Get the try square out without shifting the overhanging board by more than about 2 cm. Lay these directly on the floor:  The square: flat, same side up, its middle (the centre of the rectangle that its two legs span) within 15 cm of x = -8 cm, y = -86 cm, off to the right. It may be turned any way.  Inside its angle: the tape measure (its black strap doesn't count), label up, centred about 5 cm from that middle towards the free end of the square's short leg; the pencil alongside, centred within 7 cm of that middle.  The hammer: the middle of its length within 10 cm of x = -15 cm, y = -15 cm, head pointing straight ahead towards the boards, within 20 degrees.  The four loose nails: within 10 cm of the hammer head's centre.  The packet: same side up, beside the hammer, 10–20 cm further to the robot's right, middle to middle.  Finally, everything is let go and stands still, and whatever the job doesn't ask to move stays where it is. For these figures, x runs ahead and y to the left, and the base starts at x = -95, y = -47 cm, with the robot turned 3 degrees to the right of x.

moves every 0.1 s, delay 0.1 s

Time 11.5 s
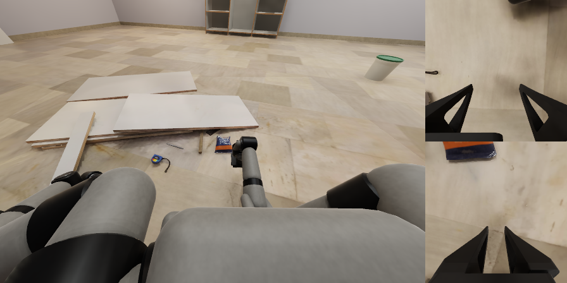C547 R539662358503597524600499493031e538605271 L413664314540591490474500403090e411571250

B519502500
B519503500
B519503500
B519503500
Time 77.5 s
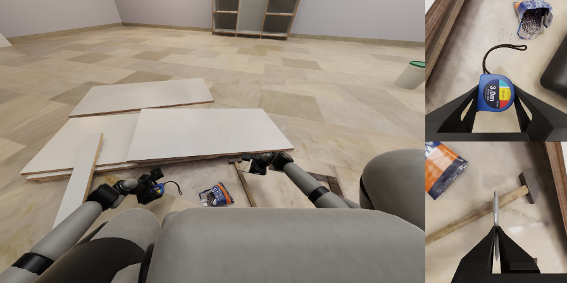C547 R556671354466593511527499596007e593596265 L441659319542587527554500416060e419581223

hold
B500494500
B500489500
B500484500
B500481500
B499481500
B499481500
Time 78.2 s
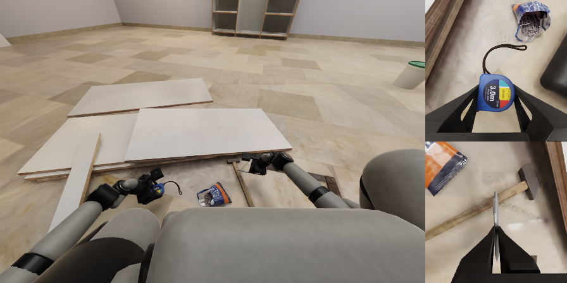C547 R556670354466593511527499596007e593596265 L441659319542587527554500416060e419581223

B499481500
B499481500
B499481500
B499481500
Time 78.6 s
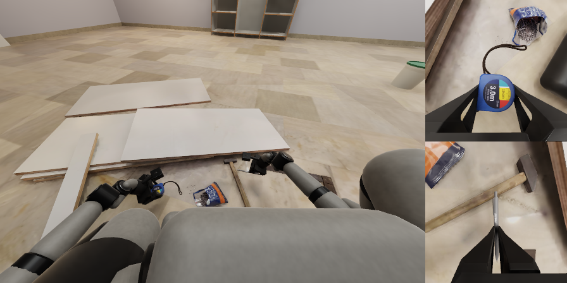C547 R556670354466593511527499596007e593596265 L441659319542587527554500416060e419581223

B499481500
B498481500
B498481500
B498481500
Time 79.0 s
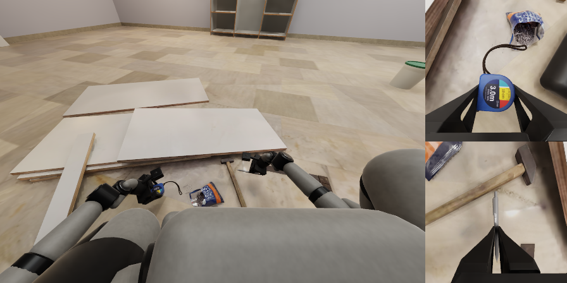C547 R556670354466593511527499596007e593596265 L441659319542587527554500416060e419581223

B499481500
B499481500
B499480500
B499480500
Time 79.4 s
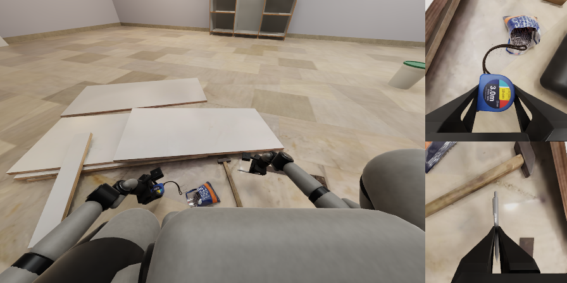C547 R556670354466593511527499596007e593596265 L441659319542587527554500416060e419581223

B498480500
B498481500
B498481500
B499481500
